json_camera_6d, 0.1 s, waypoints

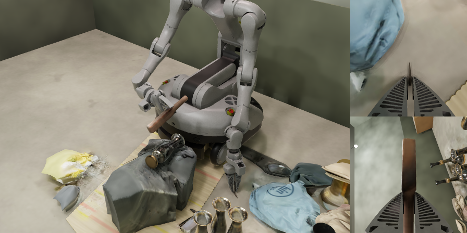R -14 -35 1712, 46 31 -83, 35 80 49, 27. L 319 395 1986, 7 91 41, -95 19 -26, 13. Camera 1470, 0 -83 -56
{"right": {"position": [-0.014, -0.035, 1.712], "rotation": [-0.816, 0.518, -0.256, 0.349, 0.796, 0.495], "gripper": 0.027}, "left": {"position": [0.319, 0.395, 1.986], "rotation": [0.316, 0.375, -0.872, -0.947, 0.187, -0.262], "gripper": 0.013}}

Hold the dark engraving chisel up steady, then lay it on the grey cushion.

{"right": {"position": [-0.014, -0.034, 1.712], "rotation": [-0.815, 0.520, -0.255, 0.353, 0.795, 0.493], "gripper": 0.000}, "left": {"position": [0.319, 0.398, 1.981], "rotation": [0.327, 0.432, -0.841, -0.944, 0.187, -0.271], "gripper": 0.013}}
